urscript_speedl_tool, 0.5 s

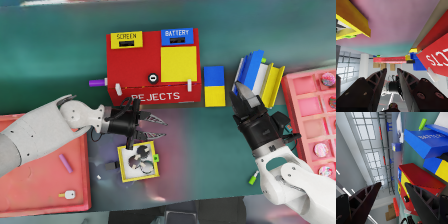R 134 662 116, -39 21 90, -6 97 -25, 57. L -56 767 21, 93 35 -12, 13 -1 99, 26. Camera 868, -5 99 9, 100 5 0

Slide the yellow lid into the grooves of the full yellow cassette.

speedl(in_tool([-0.126, -0.011, 0.108, -0.46, -0.56, -0.23]), a=5) # right
rq_move(74) # right
speedl(in_tool([0.000, 0.000, 0.000, 0.00, 0.00, 0.00]), a=5) # left
rq_move(173) # left
